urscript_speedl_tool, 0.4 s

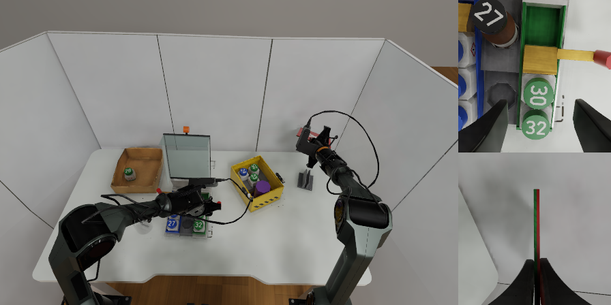R 340 689 658, 4 45 89, 26 -87 43, 4. L -94 799 413, 1 94 34, 100 -2 2, 55. Camera 923, 1 76 65, 100 -2 0

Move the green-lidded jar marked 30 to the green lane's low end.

speedl(in_tool([0.100, -0.072, -0.037, 0.04, 0.47, -0.50]), a=5) # right
rq_move(255) # right
speedl(in_tool([0.000, 0.000, 0.000, 0.00, 0.00, 0.00]), a=5) # left
rq_move(113) # left
